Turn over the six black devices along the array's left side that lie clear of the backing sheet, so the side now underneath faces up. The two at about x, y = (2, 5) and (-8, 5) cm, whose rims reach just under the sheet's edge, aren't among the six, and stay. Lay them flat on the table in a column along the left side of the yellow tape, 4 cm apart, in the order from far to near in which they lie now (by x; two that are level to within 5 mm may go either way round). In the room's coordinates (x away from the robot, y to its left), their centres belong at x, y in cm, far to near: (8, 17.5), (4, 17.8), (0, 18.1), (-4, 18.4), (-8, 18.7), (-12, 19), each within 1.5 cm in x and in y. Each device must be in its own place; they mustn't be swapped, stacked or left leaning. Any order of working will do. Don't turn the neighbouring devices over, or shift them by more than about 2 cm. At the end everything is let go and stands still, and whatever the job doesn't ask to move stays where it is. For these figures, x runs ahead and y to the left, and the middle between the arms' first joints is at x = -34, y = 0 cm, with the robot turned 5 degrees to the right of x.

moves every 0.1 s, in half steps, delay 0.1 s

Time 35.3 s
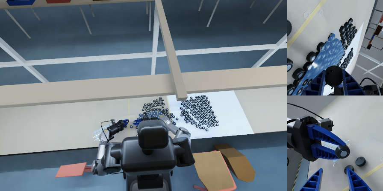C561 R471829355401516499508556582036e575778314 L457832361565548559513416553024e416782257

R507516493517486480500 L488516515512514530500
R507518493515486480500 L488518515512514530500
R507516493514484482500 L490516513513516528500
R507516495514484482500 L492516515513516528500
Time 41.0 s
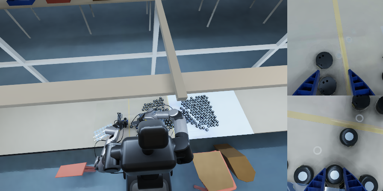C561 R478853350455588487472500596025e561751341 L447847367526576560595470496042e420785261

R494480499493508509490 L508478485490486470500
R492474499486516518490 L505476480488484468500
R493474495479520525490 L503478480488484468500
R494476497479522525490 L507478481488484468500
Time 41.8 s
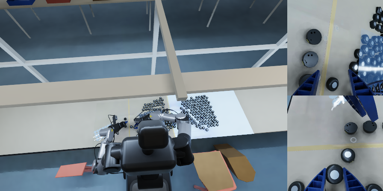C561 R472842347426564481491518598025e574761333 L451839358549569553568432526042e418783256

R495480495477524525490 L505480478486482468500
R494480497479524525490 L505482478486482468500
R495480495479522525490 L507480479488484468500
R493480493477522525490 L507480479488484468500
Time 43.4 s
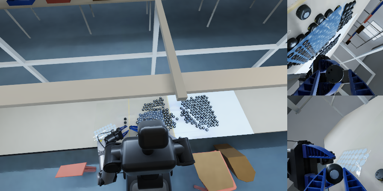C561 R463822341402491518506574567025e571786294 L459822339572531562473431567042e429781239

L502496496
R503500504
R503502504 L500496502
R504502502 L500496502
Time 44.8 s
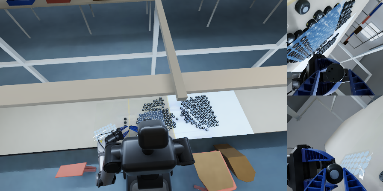C561 R463821341403490520506575566025e570787291 L461822340572532562473431567042e428780238

L521498509
L515498506
L510498503e488494498
L506498503500500498475e484494498
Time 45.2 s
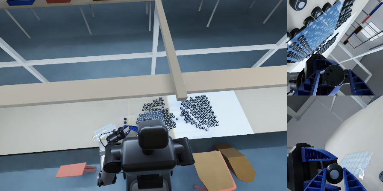C561 R463821341403490520506575566025e570787292 L464822341572531562472431567042e429781238

Re507496511 L504500499500500500475
Re507496511 L502502498500500500486
R498504498 L500502500500500500493
R498502498500498498514 L500502500500500500493
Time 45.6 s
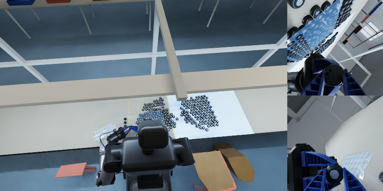C561 R463821341403490521506575566025e571787292 L464822341572531562472431567025e427780238

R500502498500498500513 L500500500500500500493
R508504497504496497508 L490506497503502506490
R517506496507494495500 L482514496505506511490
R519510492511488489500 L479522493507510521504
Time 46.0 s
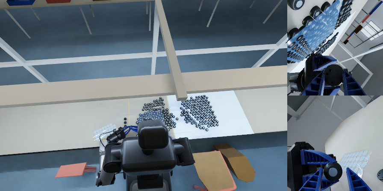C561 R465822341402492519507573568036e573786294 L463823340573532561476429566024e427780238

R516514488516482486500 L481522493513512528500
R515514490518482484500 L483520494514514530490
R513514490518482484500 L485522494512514532490
R514516488518480482500 L485522494512514532504
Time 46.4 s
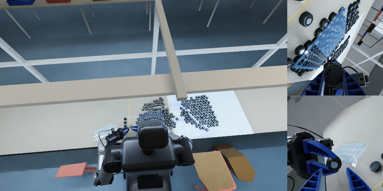C561 R469826339400501506506564576036e578783299 L459828339570543557499421561024e424779238

R512516487518480482500 L489522493514516530500
R511518489520482484500 L489526493512514530490
R512518487518482484500 L489526493512514530490
R514518488518482484500 L489524493512516530504
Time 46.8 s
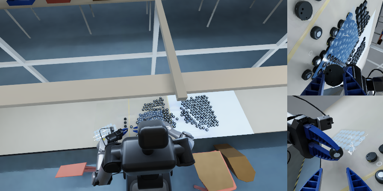C561 R472830337401514494503553585036e581780306 L456833338565553555524417551024e422778238

R512518487518480484500 L489524493512514530500
R512520487518482484500 L489524493512514530490
R511518489518482484500 L491526491512514530490
R512518487518482482500 L491526493512514530504
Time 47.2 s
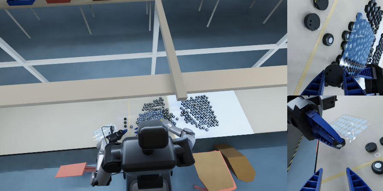C561 R475834334405526484497542591036e584776312 L453838336558562554547421540024e421776237

R509518489518482482500 L491526491512514530500
R510518487516480484500 L493524493513514528490
R509518489516482486500 L495522491511514526490
R507512493511488491500 L497514496508510517504
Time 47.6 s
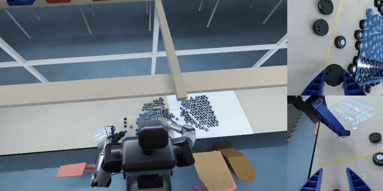C561 R477838333411540477490531594036e585772317 L451843335549568554566430527024e422776235

R507510493511488489500 L497514496508510519500
R507514493516484486500 L495518495511512528490
R503506494511488491500 L501510496506508517490
R503504494511488489500 L502506498508508515504
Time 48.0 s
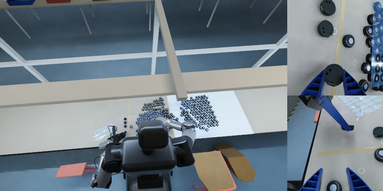C561 R478840331416548474484525596036e585768322 L451846334543572555577439519024e423775233

R507510495516484486500 L496510499513512526500
R504506497518480484500 L501512496512514530490
R504508497518480484500 L501508496512514530490
R502504496520480484500e486472532 L500506498513514528504
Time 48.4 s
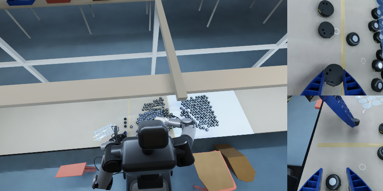C561 R479842331426560471475516596036e583763328 L449848334533575558590456505024e426775231

R505506495518482484500 L500508498513514528500
R503504494518482484500 L502508498512514530490
R502506496518480484500 L502508496510514530490
R501504494518480484500 L502508498513514528504
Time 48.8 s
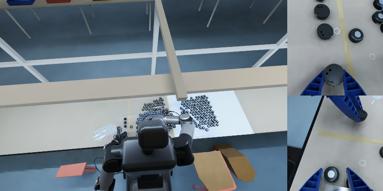C561 R481844330437572471465507593036e579757334 L449849334522575562597478492024e431775228

R501506494518480484500 L500508498513514528500
R499502494511486491500 L501508494506508517490
R501502494505492495500 L502508496501504508504
R505508495505494495500 L498510498503504508500
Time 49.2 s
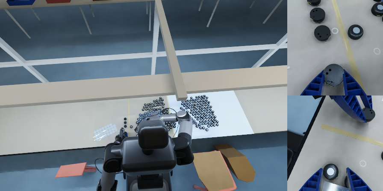C561 R481845330446579473458502591036e575753339 L449850334516574565598492485024e435775227

R501508494505494495500 L500510498503504508490
R501506492505492495500 L499512496503504508490
R501504494504494497500 L500508498501502504504
R501504496 L501508496500500502500
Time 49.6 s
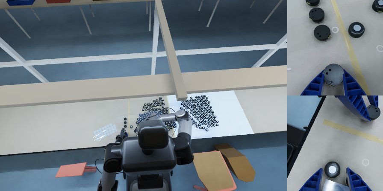C561 R482846329449582474455501589036e573752339 L448852333514573566598497482024e436775226

R501506496 L500508500501502504500
R501508496502496498500 L500512498501502504490
R502510496 L500512498
R502508496 L500506500500502502504
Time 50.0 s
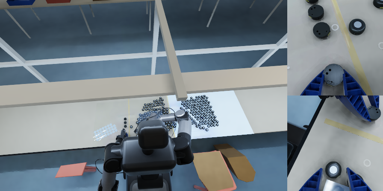C561 R482847329450582473453500588036e573752339 L448854333513573567598499482024e437775226

R502504500
hold
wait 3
L500502500500500500490
R498510498 L500502500500500500514
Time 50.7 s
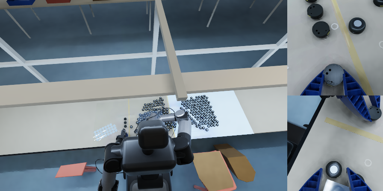C561 R482848329450582474453500588036e572753339 L448854333513573567598500481024e437775226

R495518495 L500502500500500500514
R495520495 L500500500500500500510
R497518496
R498518498 L500490500499496494506
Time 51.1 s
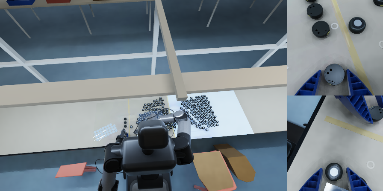C561 R481851328450583474453500588036e570755339 L448854333513573567598500481037e436775227

R498518498 L500482500496494487506
R498510498500500500481 L500478500491488479500
R498502498500500500481 L500480502488484470500
R498500500500500500490 L499478506488484466500
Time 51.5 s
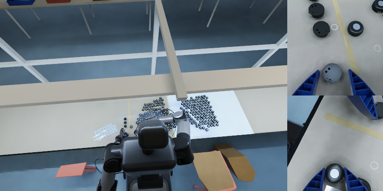C561 R481853328451583473453500588024e570756338 L450850333520575563598482489042e433774227

R498500500500500500493 L497478506488486468500
R494488501496504503493 L499478506488484468500
R490476503493508507494 L499478506488484468500
R487472508486516514504 L499478506488484468500
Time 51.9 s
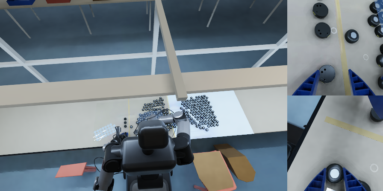C561 R480851328448581473455501589024e571757337 L450846333532574559591458503042e427774230

R485470506479522521490 L497478506488484468500
R488476513477526521490 L499480504488484468500
R486476514475526521504 L499480504488484468500
R486476514475526521500 L499482506488484468500
